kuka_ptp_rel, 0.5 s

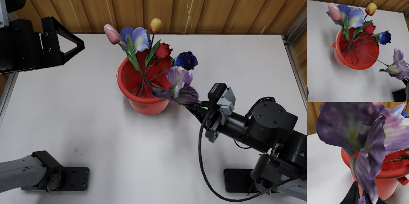R joints 55 27 22 -8 0 0, 154 -86 224, 55 80 -24, 83 -57 -1, 7. L joints -37 66 111 -89 -1 -36, 173 182 418, 59 -43 -69, -16 -89 42, 98. Camera -81 6 719, 44 1 -90, 1 -100 0

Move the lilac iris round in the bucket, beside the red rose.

R: PTP_REL {A1 -5.12, A2 5.31, A3 -3.22, A4 7.56, A5 -6.51, A6 -5.37}
R: GRIP(0.0)
